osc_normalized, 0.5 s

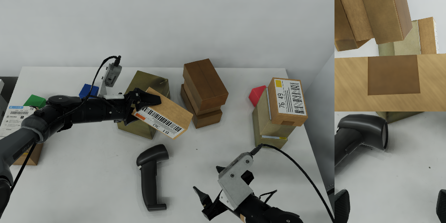R 210 -135 122, 65 47 -59, 63 -77 8, 77. L 386 16 189, 29 -89 -35, -11 -40 91, 76. Camera -19 -9 779, 55 -3 -83, -1 -100 3

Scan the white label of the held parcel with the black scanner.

[-0.095, 0.298, -0.118, 0.046, 0.337, -0.234, -0.64, 0.180, 0.224, 0.007, -0.120, 0.305, 0.243, 0.24]
